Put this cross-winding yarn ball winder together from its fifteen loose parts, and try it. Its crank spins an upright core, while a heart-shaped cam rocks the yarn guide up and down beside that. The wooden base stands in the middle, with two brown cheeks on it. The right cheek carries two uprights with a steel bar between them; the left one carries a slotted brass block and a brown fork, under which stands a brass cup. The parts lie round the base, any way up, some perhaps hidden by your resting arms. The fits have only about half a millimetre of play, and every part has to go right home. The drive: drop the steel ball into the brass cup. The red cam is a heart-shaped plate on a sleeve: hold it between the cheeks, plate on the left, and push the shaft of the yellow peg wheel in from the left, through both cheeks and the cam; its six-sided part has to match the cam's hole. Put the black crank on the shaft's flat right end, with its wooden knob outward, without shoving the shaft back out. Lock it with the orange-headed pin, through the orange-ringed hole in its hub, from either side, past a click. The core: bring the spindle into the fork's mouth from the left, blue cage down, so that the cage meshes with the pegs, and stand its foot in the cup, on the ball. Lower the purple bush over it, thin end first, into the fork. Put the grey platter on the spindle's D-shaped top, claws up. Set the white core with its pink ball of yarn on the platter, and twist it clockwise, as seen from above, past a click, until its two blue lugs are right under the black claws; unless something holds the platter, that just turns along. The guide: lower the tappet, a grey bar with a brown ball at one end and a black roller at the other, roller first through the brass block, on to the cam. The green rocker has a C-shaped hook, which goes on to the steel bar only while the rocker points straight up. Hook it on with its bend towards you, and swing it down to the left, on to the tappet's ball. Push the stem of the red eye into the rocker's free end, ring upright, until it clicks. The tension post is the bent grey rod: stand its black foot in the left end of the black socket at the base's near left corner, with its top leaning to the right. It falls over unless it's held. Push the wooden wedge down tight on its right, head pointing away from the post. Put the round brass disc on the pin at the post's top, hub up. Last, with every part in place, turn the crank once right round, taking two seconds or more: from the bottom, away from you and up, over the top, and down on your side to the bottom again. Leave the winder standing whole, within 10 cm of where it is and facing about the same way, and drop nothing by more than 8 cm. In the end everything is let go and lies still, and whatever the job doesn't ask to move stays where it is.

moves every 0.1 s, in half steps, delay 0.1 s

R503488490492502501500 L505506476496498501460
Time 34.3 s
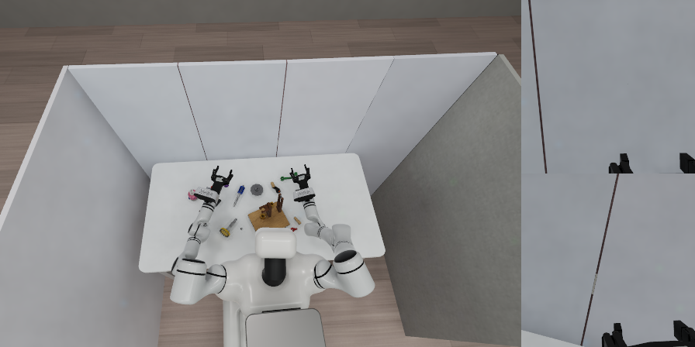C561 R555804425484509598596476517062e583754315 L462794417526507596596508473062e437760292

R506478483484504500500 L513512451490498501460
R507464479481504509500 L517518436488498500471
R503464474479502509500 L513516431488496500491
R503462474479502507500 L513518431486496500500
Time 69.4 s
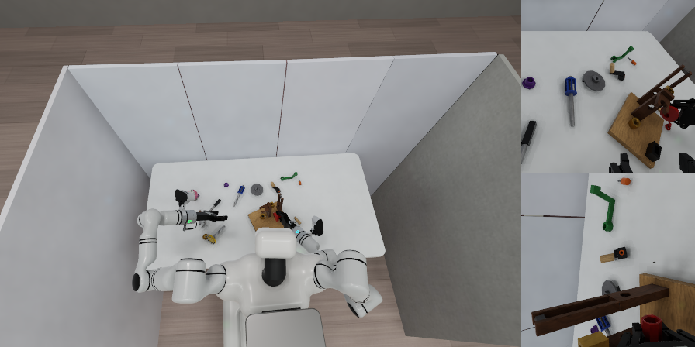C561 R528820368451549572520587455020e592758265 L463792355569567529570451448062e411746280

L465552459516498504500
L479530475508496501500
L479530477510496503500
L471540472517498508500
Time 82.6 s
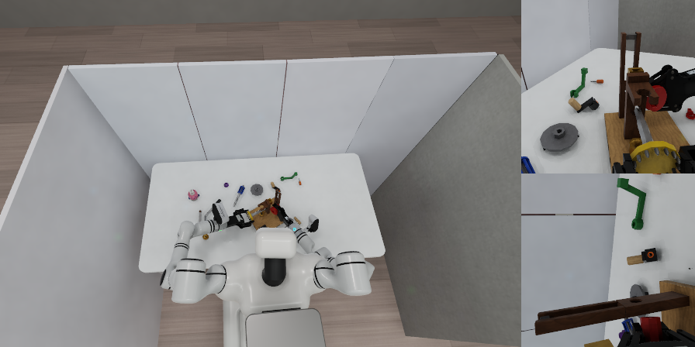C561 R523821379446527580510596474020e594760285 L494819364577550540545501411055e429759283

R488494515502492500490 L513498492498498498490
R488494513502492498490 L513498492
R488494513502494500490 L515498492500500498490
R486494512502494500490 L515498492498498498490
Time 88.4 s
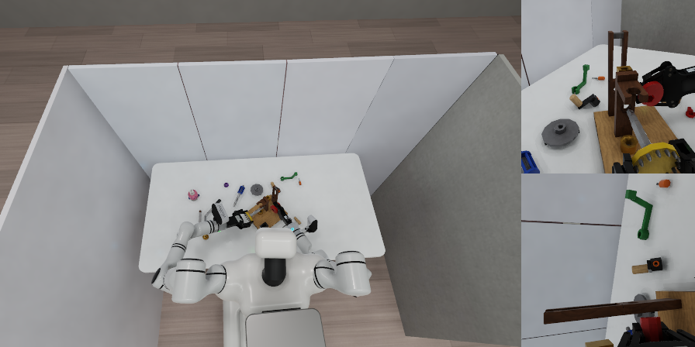C561 R525819381454527585515596478020e589761280 L493819363575552540547501412055e423755282

R508500499502512498490e484504486 L491500507
R508500499502512498490e485504488 L491500507
R503502494500508498490 L496502503
R507502495500510498490 L496502501
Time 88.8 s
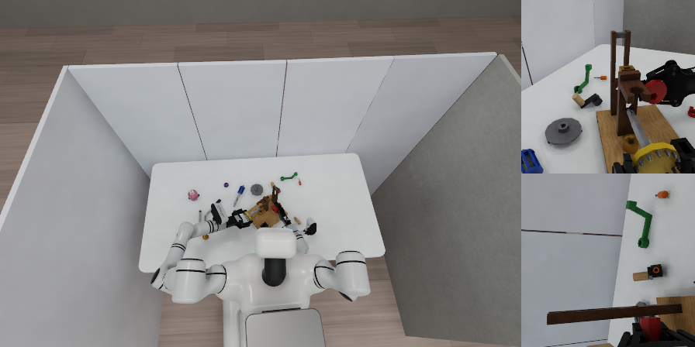C561 R525819380460526588515596478020e586762278 L492818364575552541548501412055e422755282

R510500497500512498490
R508500499500508498490
R506500501
R504500501
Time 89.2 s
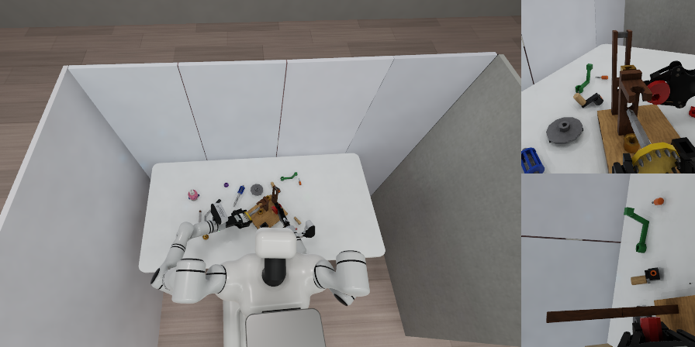C561 R526819380465526590515596478020e583763274 L491819364575552542548501412055e422755282

R504500501
R504500501e507500505
hold
hold
hold
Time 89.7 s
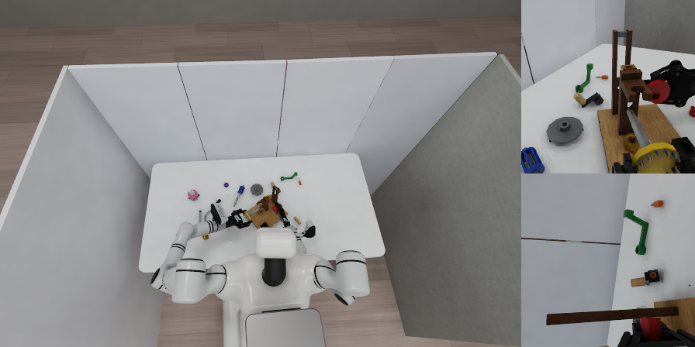C561 R526819380466526590515596478020e583763275 L491819364575552542548501412055e422755282

hold
hold
hold
hold
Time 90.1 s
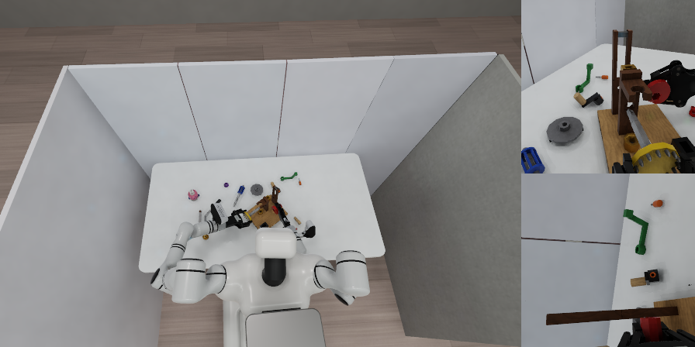C561 R527819380466526590515596477020e583763275 L491819364575552542548501412055e422755282

hold
R495502507502498500490
R488504513
R491506509
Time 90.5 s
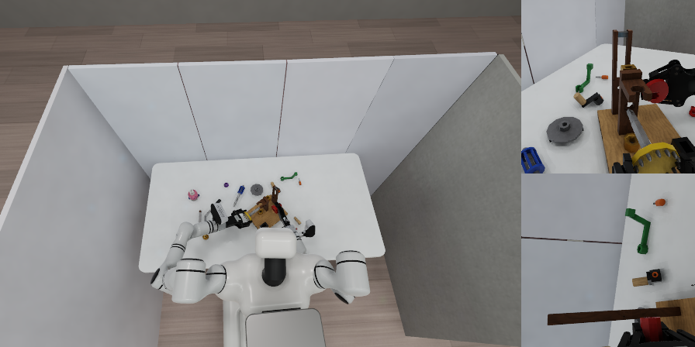C561 R526819381465526590515597478020e583763276 L491819364575552542548501412055e422755282

R493502509
R494502511
R495504507e505500521
R495504507e507500523
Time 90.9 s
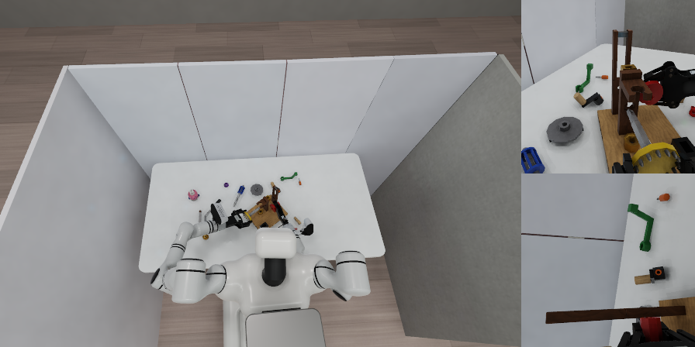C561 R524819383465525590514597478020e582763279 L491819364575552542548501412055e422755282

R489502507
R489502507
R489502505
R496500503
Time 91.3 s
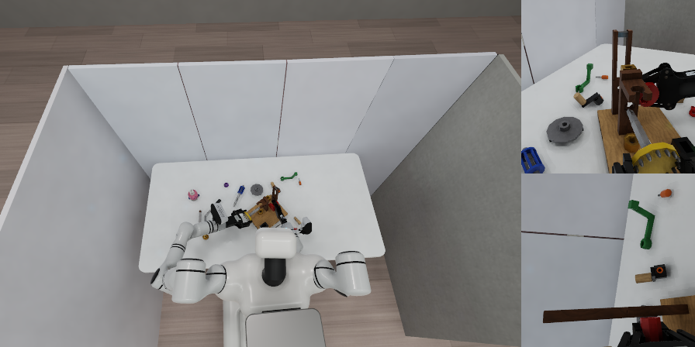C561 R522819384465525590515597479020e582763282 L491819364575552542548501412055e422755282

hold
hold
hold
R500502502
R500502502
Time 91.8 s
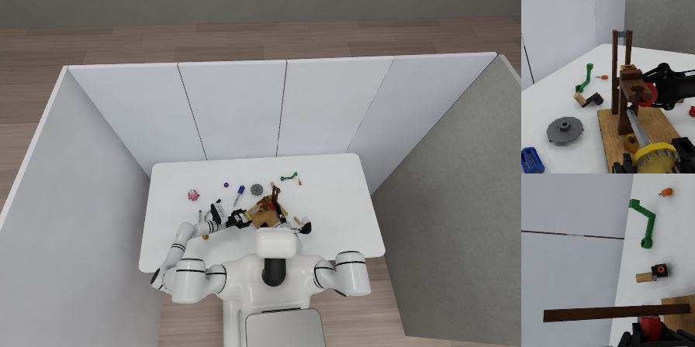C561 R522819384465525590515597479020e581763282 L491819364575552542548501412055e422755282

R497504506
R495502507e506500519
R493500509e505498521
R491498509
